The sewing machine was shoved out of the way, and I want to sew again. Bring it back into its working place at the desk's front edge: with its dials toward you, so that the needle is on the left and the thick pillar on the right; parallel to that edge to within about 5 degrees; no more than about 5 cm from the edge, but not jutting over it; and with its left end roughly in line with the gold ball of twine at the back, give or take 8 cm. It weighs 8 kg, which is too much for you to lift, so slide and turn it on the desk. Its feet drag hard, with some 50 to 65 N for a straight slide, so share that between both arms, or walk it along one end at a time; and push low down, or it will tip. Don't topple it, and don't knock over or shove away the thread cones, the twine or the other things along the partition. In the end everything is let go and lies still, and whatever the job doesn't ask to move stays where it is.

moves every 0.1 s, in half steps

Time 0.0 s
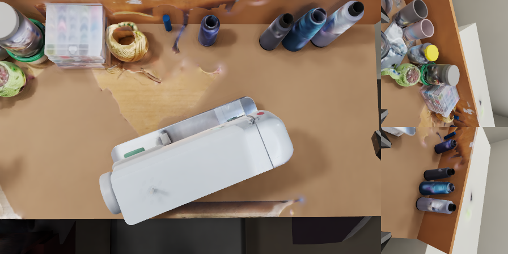C586 R604654266469557576593500538107e589641150 L365652264540557572588500452107e394634156

R491508496500488498460 L521508493500506500460
R482516494500478498460 L544514484498512500460
R477526489499472496460 L563522478496518501460
R475530487499468496460 L566524475497520503460
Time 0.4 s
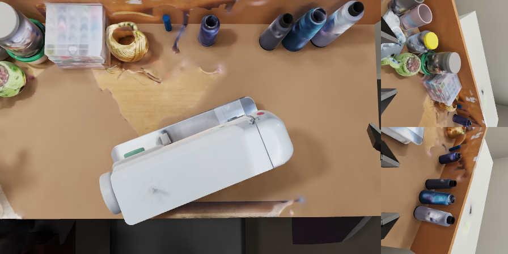C586 R600656265458557571585497552061e592639149 L374655261545558568583501444059e395635153

R483524489498478498460 L547520481497514503460
R484524491498478498460 L547522481496512501460
R477526489499470496462 L561524478498516500463
R484524491497478497475 L549520481498514500476
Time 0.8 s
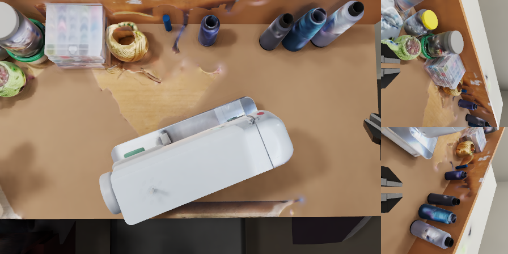C586 R596661263447558562574496567005e596636149 L384659257551559562577501436004e398635149

R484526491498478498491 L547522481497514503492
R477528489500470498500 L559524479497518503500
R484522491500478498500 L549522481498514500500
R485522495499478496500 L547522481498514500500
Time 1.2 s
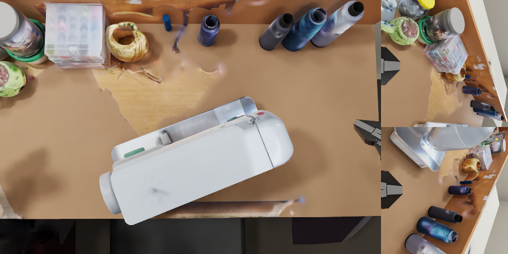C586 R592665261438559552561495579000e599634151 L394663254556561556570501428000e400635145

R480526492499470496500 L558528477496516501500
R485522495500478498500 L549522481496514501500
R487522495500478498500 L547524481496514501500
R480526492499470496500 L557528479498516502500
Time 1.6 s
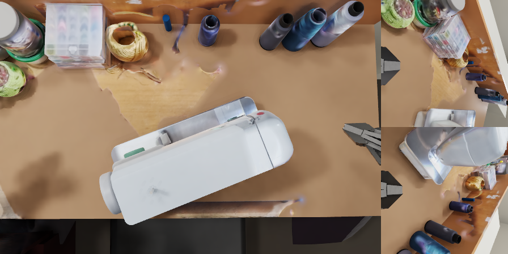C586 R589670260431560539545494589000e603633155 L404667250561562549562501422000e401635143

R487520495499478496500 L547522481498514500500
R487522495499478496500 L547524481496514501500
R482528492501470496500 L557528479497518503500
R487522495500476498500 L547524481498514500500
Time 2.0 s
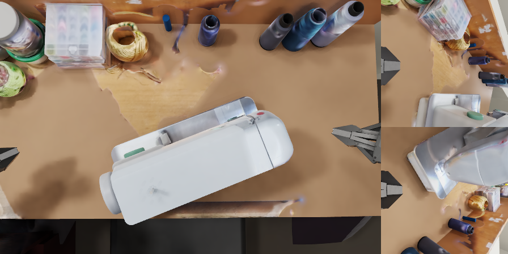C586 R585675258426562526528493596000e605632160 L414672246565564541553500415000e402635141

R487522497500478498500 L545524482498512500500
R482526494501470496500 L555530479497516503500
R487522495499478496500 L547524483498514500500
R487522497500478498500e518486535 L546524484498514500500
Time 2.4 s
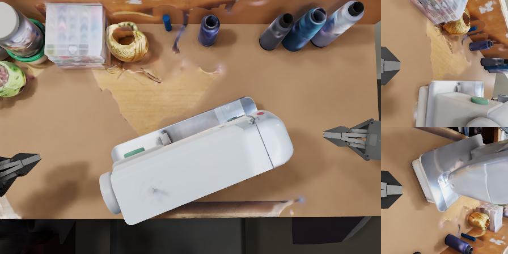C586 R582679257424563513511492599000e607632167 L424677243568565534545500411000e403635140

R484526493499470496500e520482545 L551530480497516503500
R491522496499478496500 L545526482496514501500
R489518498500482498500 L538522485498512500500
R491520496500480498500 L534522486498510502500
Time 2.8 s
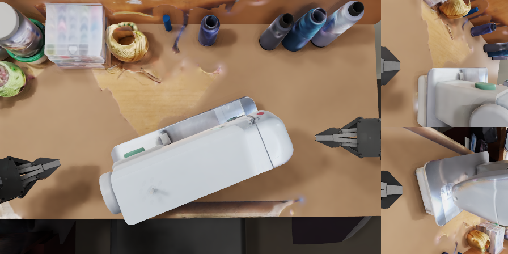C586 R580684255424565500494493600000e609630174 L432682240570566526536499407000e403635140

R489516498500482498500e511486532 L534520486498510500500
R492512500500488498500e516482525 L528514490500508500500
R497512497499488496500 L521512491498506500500
R495510497500490498500 L515510495498506500500
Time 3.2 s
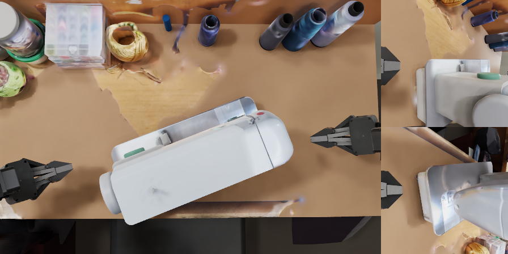C586 R578686255425566493484493599000e610628179 L437685238571567522531498405000e403635140

R496506499500494500500 L513508495
R496506499500494500500e511486512 L511508495
R496506499e513482513 L511506495500504500500
R502506498500494498500 L511506495
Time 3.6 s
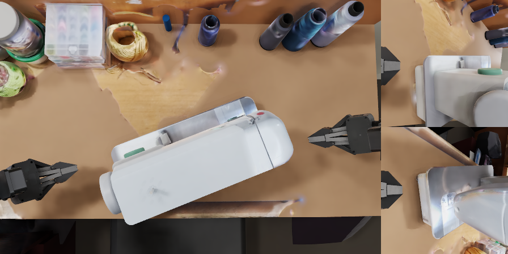C586 R577687255425566490481493598000e611627181 L440686237572567520529498404000e403635141

R498506498500494498500 L509508496
R496504501500494500500 L508506498500504500500
R496502499 L506504499
Re509490502
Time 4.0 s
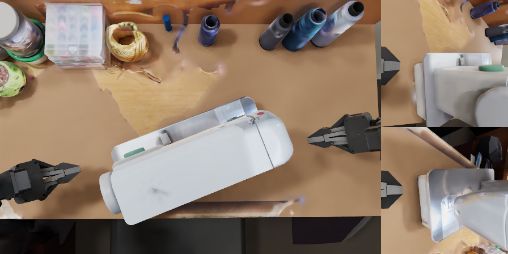C586 R577688255426566488478493597000e611627183 L441687236572567519527498404000e403635141

Re511488502
R504502499
hold
hold
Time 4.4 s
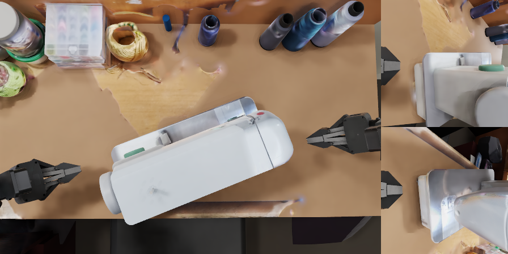C586 R577688255426566488477493597000e612626183 L441687236572567519527498404000e403635141

hold
hold
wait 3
R498506490500512500500 L503508505502510502500
R496512480498522500500 L507516513504518501500
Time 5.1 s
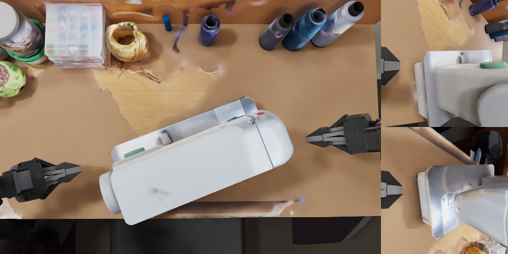C586 R576689255425566493484492598000e613625180 L441688237573567516522499403000e402636144

R496522462492528500500 L509522521508526498500
R493524459492534502500 L509526523508532498500
R492526455492536502500 L510528524508532498500
R493526452492534502500 L512526526510532498500
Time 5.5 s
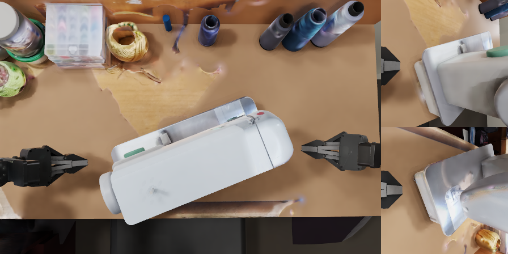C586 R575693248424565510509496600000e616621166 L444694241575566503499505400000e399638157

R493524452492534502500 L512526526508534498500
R492524455492536502500 L512526528508534498500
R488524456493536504500 L515524529510532498500
R486524456493536504500 L518524527510532498500
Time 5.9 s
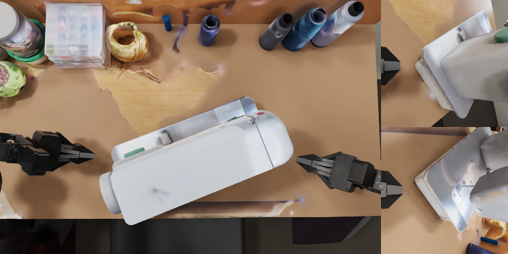C586 R574698241428564527535500594000e615618152 L446699245575565488475512404000e400641173

R483520459492536502500 L524522525508532498500
R477516460492536502500 L526518525508532498500
R471514463495536503500 L530514524510532498500e515494583
R468512466495536503500 L533512521510532498500e516488582
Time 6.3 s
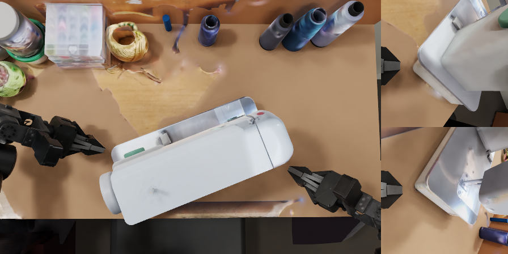C586 R569701234437565543559504581000e609618139 L452703249571565474453518414000e405641189

R465508471493536504500 L533508517508534500500
R462504476493536504500 L538504516508534500500
R459502481495536503500e440510444 L540500516510532498500
R454500480495534505500e434512445 L538500514510532498500e535480574
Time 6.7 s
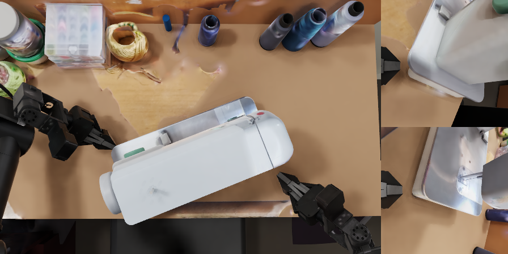C586 R562703231449566555578508562000e599619128 L459704251564567462433524429000e412640203

R453500484495532505500 L538500512508530498500e535474574
R459500491495528503500 L533498511506526499500
R470500494497518503500 L526498508504516499500
R478500501498506500500 L520500508
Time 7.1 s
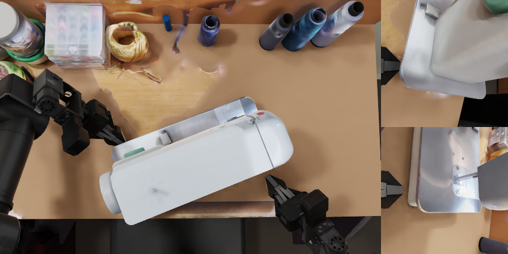C586 R555703229458567561587511548000e590621122 L464704252558568455423526441000e418636214

R481502506 L518500506
R480498511 L522500505e498490511
R484498510 L519498504e494488512
R489498507 L506500501
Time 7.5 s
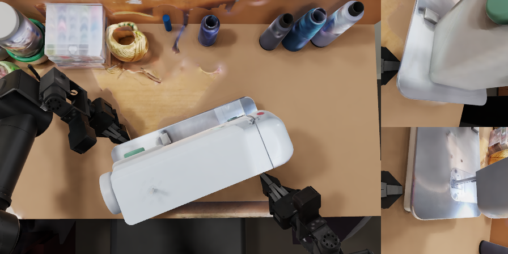C586 R552703231458567561587511548000e589623123 L467704253557568455423526442000e418635216

R492498508 L511500502
R494500510 L513500505
R494500512 L515500503
R494500510 L513498503
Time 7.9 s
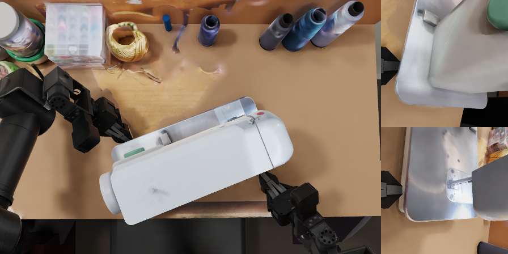C586 R551703233458567561587511548000e589624124 L469704253557569455423526442000e419635216

R495500505 L509498502
L506500501
L504500501
L504500501
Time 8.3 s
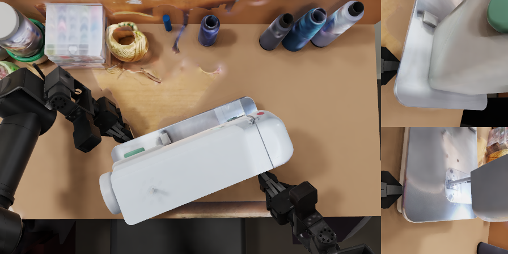C586 R551703233458567561587511548000e589625125 L469705253557569455423526442000e420635217

L504498501
L504498501
hold
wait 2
R496484511505498503500 L506494492502500498500
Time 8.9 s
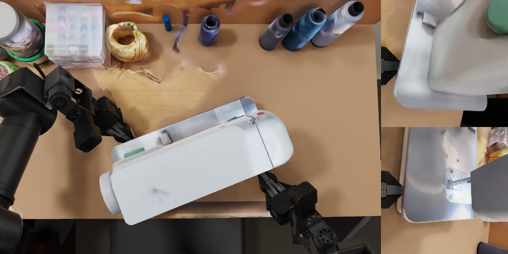C586 R550703233458567561587511548000e589625125 L470704254558568455423527442000e419635216

R491466523507498505500 L511482487501502496500
R493464524509498502500 L507484486
R494460528511500504500 L502490489
R493458534513496503500 L503494487
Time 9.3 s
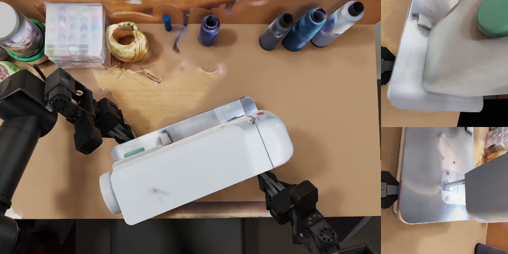C586 R550701233457567561587512548000e589625125 L471703252558568455424527441000e417635214

R493456541515494503500 L503486479500500498500e465498479
R491456551515490501500 L498486474497498497500e455496473
R488456558515488501500 L495484470498496498500
R487456560515488503500 L507476466495496497500e450500458
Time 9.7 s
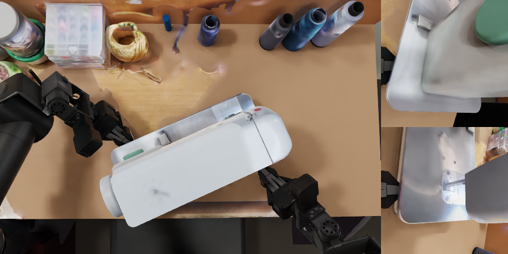C586 R550701237454568558584511553000e592627129 L470703252559569457426525437000e411635210

R485454561515488503500 L497484468497496497500
R484454557515486503500 L507468459497492495500e440496452
R482456557515486503500 L499478459495492497500e447494457
R477448571517480504500e522520550 L497476458495496497500
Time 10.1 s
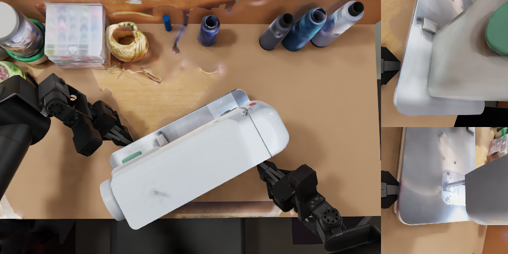C586 R549701241451568554580511559000e594629134 L470702251561568460430523432000e409635209

R483450569519484502500 L503458440494492493500e427492432
R481450562517486502500 L494472448495494495500e443490447
R472444568517482504500e519516549 L513456440494492491500e435490437
R478448566517484502500 L494474436491494496500e446490442
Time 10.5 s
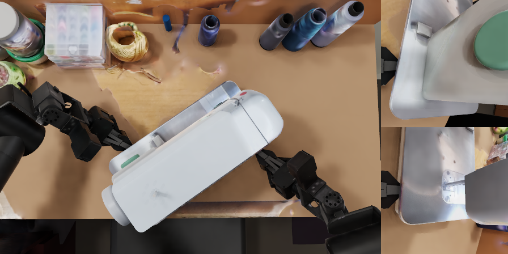C586 R549701246448568551576509565000e597631141 L468701250563569463435520427000e403635203

R476452557517486504500 L499468441495496495500e449488446
R466442569517480504500e519514557 L515452431494494491500e443486437
R474446565517484502500 L498460429492496494500e443482439
R461428589522476505500e523516575 L497462431495496495500e446480442
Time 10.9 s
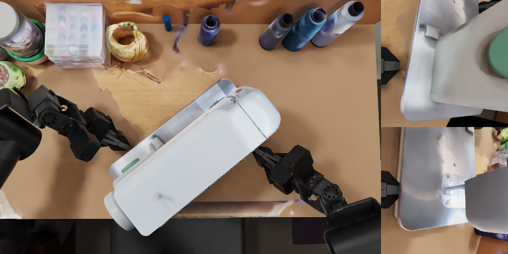C586 R547702246445569547572510569000e598633145 L468701249564569466439519423000e400634201

R474438578519482502500 L509440412494494491500e427474422
R456412614526472504500e527520594 L495450413491492496500e427472422
R477434591523482501500 L490454412493494495500e432470427
R467410610528478504500e525512583 L501432397492494492500e419464414
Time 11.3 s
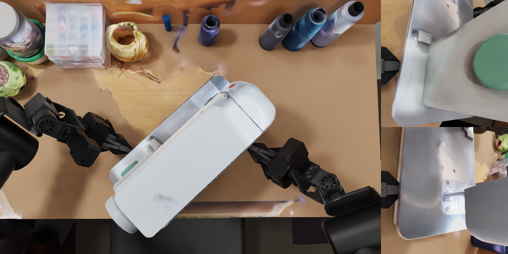C586 R544702249440569541565512575000e599634150 L468699248567568470445518418000e396632196

R487430587523488501500e522502563 L489450404489496496500e432466425
R477404608530486504500e524504572 L497448413493502495500e443468437
R491428586524490499500 L506424388492498492500e421458415
R481400605531488503500e518504562 L501444412494504493500e446466440
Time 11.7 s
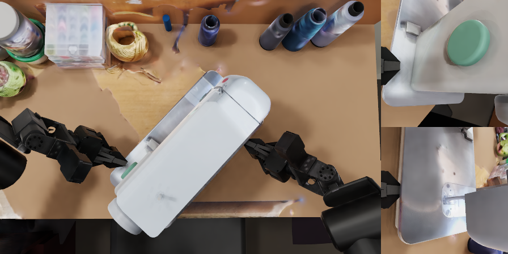C586 R542701251438570537561512579000e600635155 L466693240568567471448517416000e388628189

R490424584527492500500e518498551 L509482447493500497500e476484468
R481396605533490503500e519500559 L507484457
R490422584527492500500 L498494482498496500500
R481386617536488504500e516502564 L496490493
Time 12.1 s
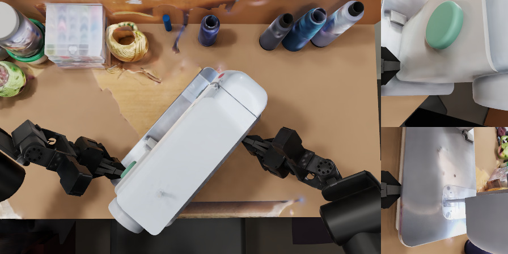C586 R540696258436567538557507582000e601635158 L468690234569566470449515415000e385626185

R488416585527492502500e516496552 L497490488498494502500
R485468532510492500500 L500490490497492503500
R492496510 L499490488
R496494509500496498500 L500490492500496500500
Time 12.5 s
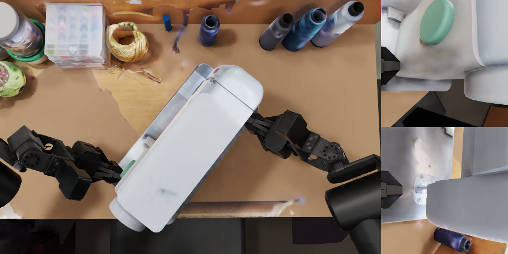C586 R537687267434563541553500585000e602635165 L467689232569566472453513413000e383624183

R496494509500494498500 L502488491
R494492510502494498500 L504488489498498498500
R496492509 L504488489498496498500
R497492505 L504488491
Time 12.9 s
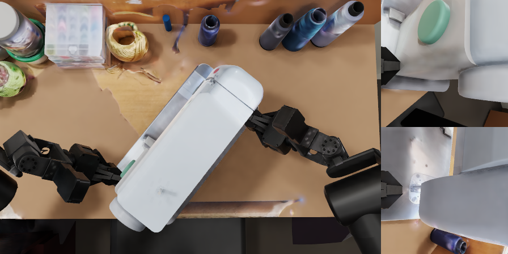C586 R536686269434564540551499586000e603636168 L467687232570567474456512411000e381621182

R497492505502496500500 L506486488498500498500
R495492505 L506486488498498498500
R497492505500496500500 L506484488
R498496502 L508488490
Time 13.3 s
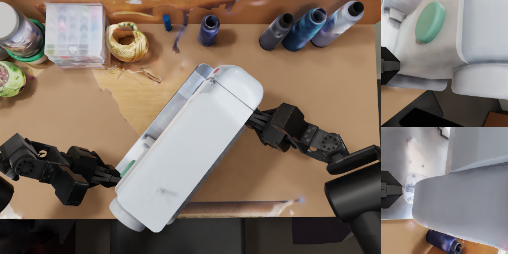C586 R535684270433563539549499587000e603636170 L466685231570567475457511410000e380619181

R502496500 L508488492
R502496498 L508486492
R502494498 L508484492
R500500500 L500500500500500500500
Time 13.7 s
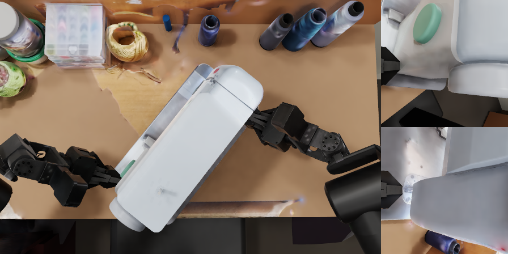C586 R535683270433563538549499587000e603635170 L466684231570567475457511410000e379619181

R500500500 L500500500
hold
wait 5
R512504491498502498500 L490502510
R525510482495504497500 L479506523500502500500
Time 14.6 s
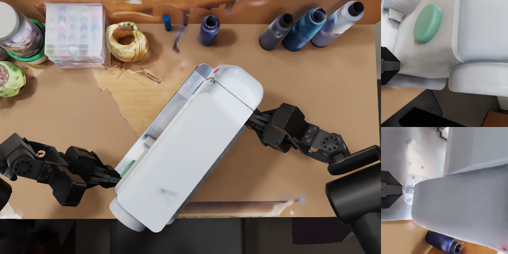C586 R536684269433564538549499587000e603635169 L465684231570566474457511411000e380619181

R539516475495506495500 L468512538502502502500
R547516471492506494500 L463514545502502502500
R546520469492506492500 L463524545502504502500
R544522470492506494500 L469532544
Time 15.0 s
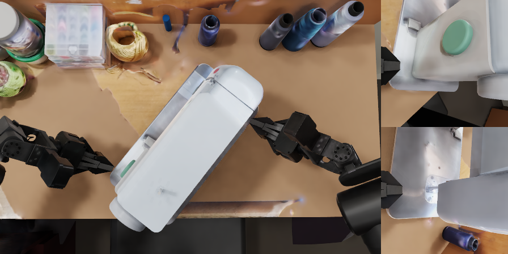C586 R544687263438569538553501585000e606632164 L459688239569567473454512412000e383623185

R537534475492506494500 L480544531500502502500
R531544483492506494500 L491552523501502504500
R519552492492506494500 L501556512500504502500
R507552494492504494500 L506550507
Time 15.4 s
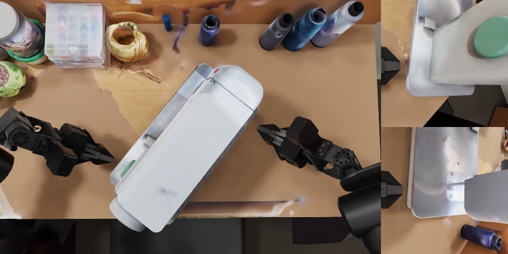C586 R550696260443573536556503583000e607631162 L458698242568568472452513413000e389629189

R500534498495502497500 L505536503500502502500
R492522508 L510522498
R487520513500502498500 L515516493
R484518512 L516514490
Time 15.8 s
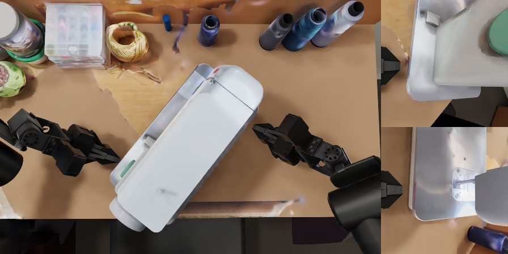C586 R548701261444575536557503582000e604634165 L460702242568568472451513414000e391631190

R488514509 L514512489
R494510508 L510510492
R494504508 L508508492
R492502508 L508504492
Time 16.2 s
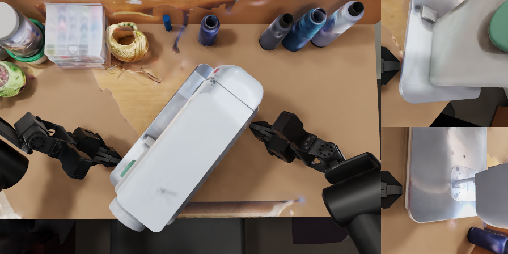C586 R546702263444575536557503582000e603635166 L463704240568568472451513414000e392632189

R491502506 L508502492
R491500506 L508502492
R492500508 L506502492
R493500506 L503504493
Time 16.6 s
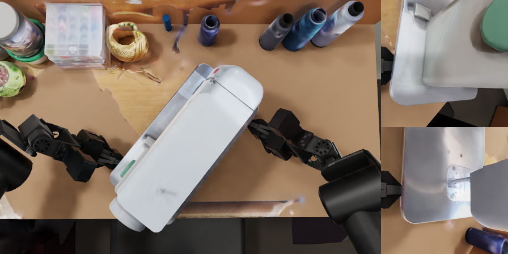C586 R544702264444575536557503582000e602636168 L465703239568568472451513414000e392632188

L497504497e505506493
L496504499
hold
hold
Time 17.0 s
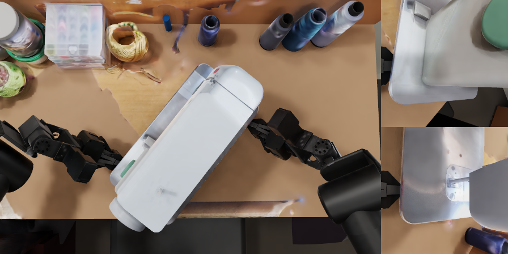C586 R544702264444575536557503582000e602636168 L465704239568568472451513414000e392633188

hold
hold
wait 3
R495494505 L504496499
R492488508500500502500 L508492498502502498500
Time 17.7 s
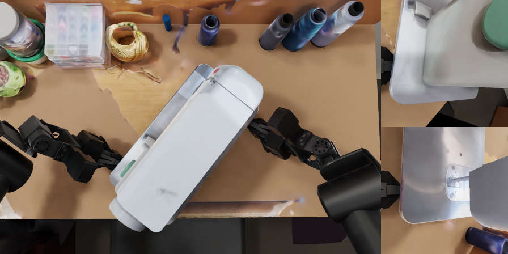C586 R544702265445575536558503582000e602636168 L465703239567568472451513414000e392633187

R488484509 L510492498
R493490506 L504494499
R491488506503498503500 L506494499500502498500
R488484509505498505500 L508492498
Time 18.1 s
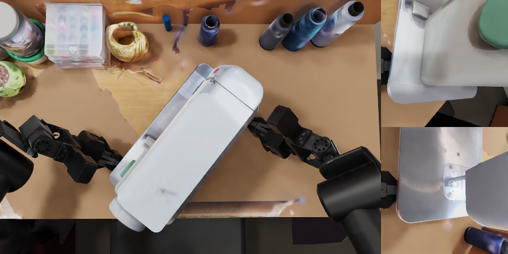C586 R544702265445575536558504582000e601637169 L465703238567568471450513414000e392633187

R486482509505498505500 L510490500501502496500
R484478512505498505500 L512488499
R480476513505498505500 L514486499501502494500
R480476513505498505500 L514486499501502494500
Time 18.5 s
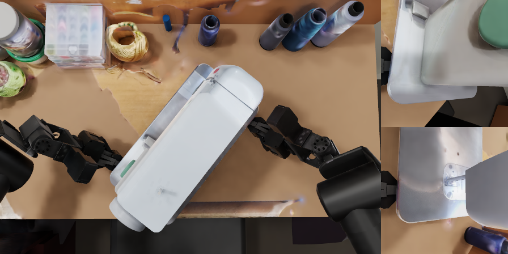C586 R544702265445575535558504581000e601637169 L465703238567568471450513414000e392633187

R482474512506498507500 L514488499501502494500
R482474512508498506500 L514488499501502494500
R482476512508498506500 L514488499
R482476512507498505500 L514488499
